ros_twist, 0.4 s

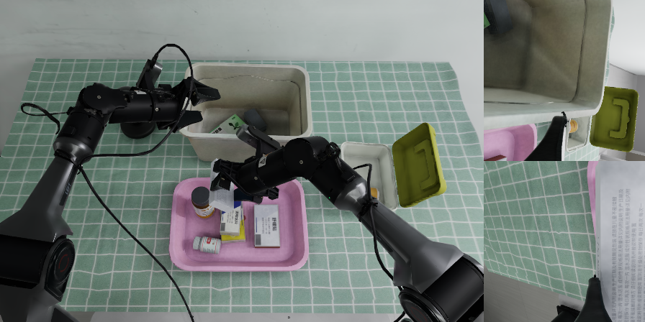R 280 32 212, 5 62 -78, -13 -77 -62, 48. L 442 77 275, 39 -77 -50, 7 -52 85, 74. Camera 5 -3 862, 46 0 -89, 0 -100 0

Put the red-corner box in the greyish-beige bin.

right_twist: {linear: {x: 0.021, y: 0.016, z: 0.084}, angular: {x: 0.59, y: 0.27, z: -0.20}}
right_gripper: {position: 0.042}
left_twist: {linear: {x: -0.119, y: 0.052, z: 0.051}, angular: {x: -0.47, y: 0.39, z: 0.33}}
left_gripper: {position: 0.072}
